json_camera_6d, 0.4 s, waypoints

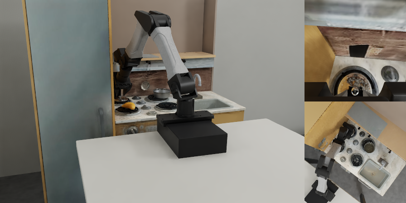R -160 -36 1523, -28 45 85, 93 -10 36, 33. Camera 426, 0 -96 -27
{"arm": {"position": [-0.160, -0.036, 1.523], "rotation": [-0.243, -0.888, 0.389, 0.929, -0.099, 0.355], "gripper": 0.033}}

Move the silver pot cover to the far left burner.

{"arm": {"position": [-0.131, -0.097, 1.455], "rotation": [-0.225, -0.920, 0.321, 0.929, -0.104, 0.354], "gripper": 0.033}}
